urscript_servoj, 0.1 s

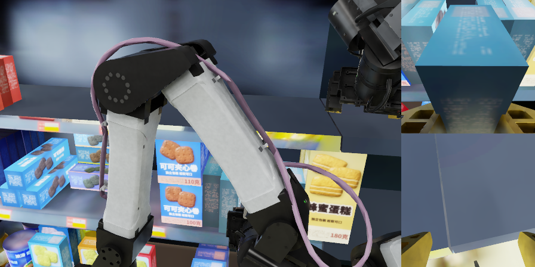R joints 35 46 69 -75 34 34, 192 -190 306, 74 -17 -65, -21 -98 1, 76. L joints -100 99 47 -60 -67 -114, 116 -18 107, 94 -1 -35, -1 -100 0, 34. Camera -401 4 487, 91 15 -38, 16 -99 0
servoj([0.6064, 0.8023, 1.2020, -1.3006, 0.5969, 0.5987]) # right
rq_move(51) # right
servoj([-1.7395, 1.7279, 0.8131, -1.0497, -1.1771, -1.9962]) # left
rq_move(164) # left

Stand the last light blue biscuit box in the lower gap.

rq_move(50) # right
servoj([-1.7252, 1.7693, 0.7895, -1.0233, -1.2178, -2.0230]) # left
rq_move(193) # left
